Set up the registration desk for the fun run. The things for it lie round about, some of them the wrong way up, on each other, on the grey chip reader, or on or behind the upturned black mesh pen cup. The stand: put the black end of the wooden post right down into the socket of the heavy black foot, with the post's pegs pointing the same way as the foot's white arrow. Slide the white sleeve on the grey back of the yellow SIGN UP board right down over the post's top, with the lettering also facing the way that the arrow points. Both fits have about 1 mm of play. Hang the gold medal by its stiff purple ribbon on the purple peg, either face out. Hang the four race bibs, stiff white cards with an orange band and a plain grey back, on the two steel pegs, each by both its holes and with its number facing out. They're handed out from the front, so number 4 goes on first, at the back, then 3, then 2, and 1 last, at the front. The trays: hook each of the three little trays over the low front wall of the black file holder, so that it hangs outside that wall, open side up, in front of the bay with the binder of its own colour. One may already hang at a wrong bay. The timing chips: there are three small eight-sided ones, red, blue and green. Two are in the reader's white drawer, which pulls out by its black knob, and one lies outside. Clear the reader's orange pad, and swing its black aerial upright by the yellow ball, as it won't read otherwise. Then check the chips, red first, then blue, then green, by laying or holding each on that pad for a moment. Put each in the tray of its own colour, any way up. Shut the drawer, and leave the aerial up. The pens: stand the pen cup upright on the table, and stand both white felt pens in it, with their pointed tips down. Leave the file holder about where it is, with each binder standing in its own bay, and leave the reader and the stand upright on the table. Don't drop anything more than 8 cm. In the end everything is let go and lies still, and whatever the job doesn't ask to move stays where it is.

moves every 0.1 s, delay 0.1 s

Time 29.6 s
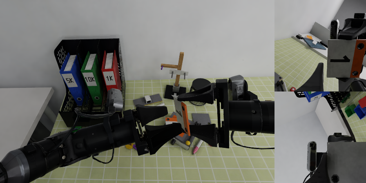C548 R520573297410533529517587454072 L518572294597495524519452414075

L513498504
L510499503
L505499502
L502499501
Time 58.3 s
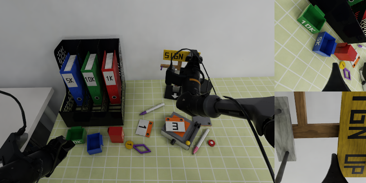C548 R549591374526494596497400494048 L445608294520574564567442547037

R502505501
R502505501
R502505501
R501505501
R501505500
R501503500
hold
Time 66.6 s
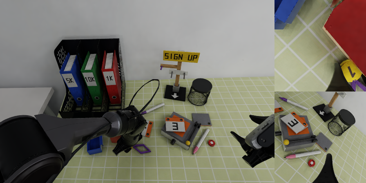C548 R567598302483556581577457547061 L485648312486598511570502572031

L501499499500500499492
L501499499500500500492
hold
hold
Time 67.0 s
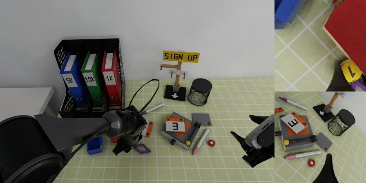C548 R567598302483556581577457547061 L485648312486598511570501572031

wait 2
L500488500
L500476500
L511470501500498494490
L524468502501496488490
L543476505503492478490
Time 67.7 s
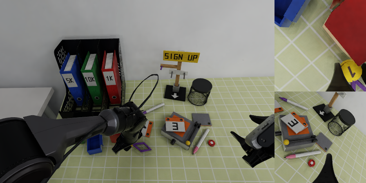C548 R567598302483556581577457547061 L487642312489599511569499573031

L556482507504489471490
L565483514506484465490
L569479521507481462490
L564473526507478462490
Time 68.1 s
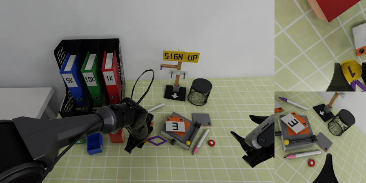C548 R567598302483556581577457547061 L502638314516598514555479581031

L560468530507477463490
L551464535508475464490
L544461538508474466490
L532460541508472467490
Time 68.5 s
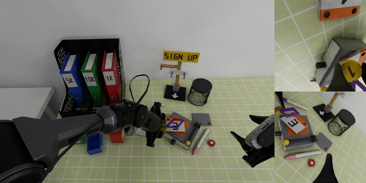C548 R567598302483556581577457547061 L519629322547584529520458589031

L524460543507471468490
L513462545507469470490
L504464546507468472490
L495469548508466474490
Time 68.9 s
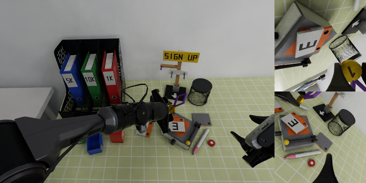C548 R567598302483556581577457547061 L526618335558563552475453584031

L489473549507465475490
L485485549507465479490
L482495548507466482490
L483514547508467488490
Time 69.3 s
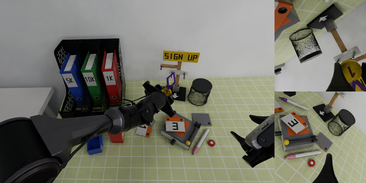C548 R567598302483556581577457547061 L521613352543543579431459560031

L484527546508468491490
L490525542506477495490
L495517537505485497490
L500504528504492498490
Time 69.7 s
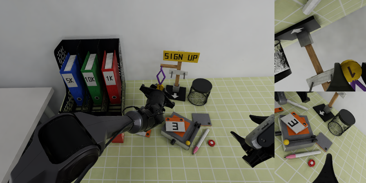C548 R567598302483556581577457547061 L518622364523537590416461538031

L501498523503496499490
L499496515502498500490
L499496509
L500497505
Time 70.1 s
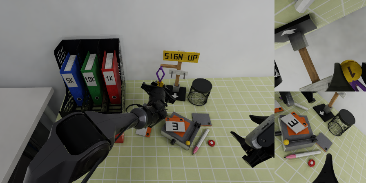C548 R567598302483556581577457547061 L518623370520535592414462533031

L501498504
L501498503
L501498503
L501498502
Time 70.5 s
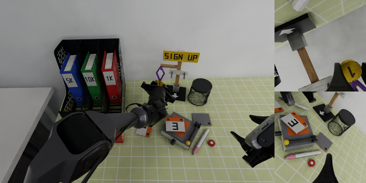C548 R567598302483556581577457547061 L518622370520534592414462533031

hold
hold
hold
hold
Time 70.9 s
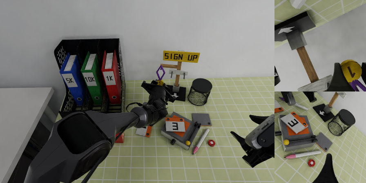C548 R567598302483556581577457547061 L519622371520534592414461533031

L501501502
L503502503500498501490
L503503510
L503503515
L503502517
